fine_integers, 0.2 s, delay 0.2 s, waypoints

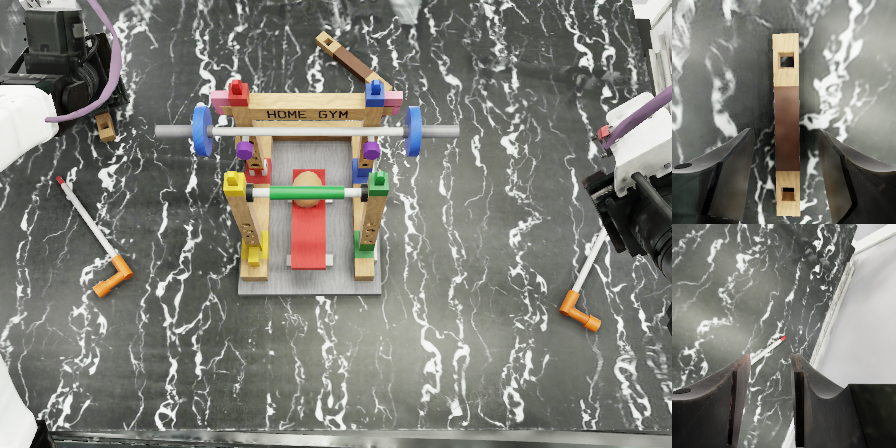R 323 -330 238, 83 9 -56, 39 -80 45, 32. L 535 344 28, 64 26 -72, 37 -93 -1, 49. Camera 61 -27 803, 34 0 -94, 4 -100 2
32278,-33017,23792,24469,8642,13453,3151,53496,34387,2756,-27369,-5122,-11000,4875

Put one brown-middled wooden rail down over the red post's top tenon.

32252,-32921,23749,24519,8703,13435,3172,54075,34698,2106,-27403,-4969,-11281,4980
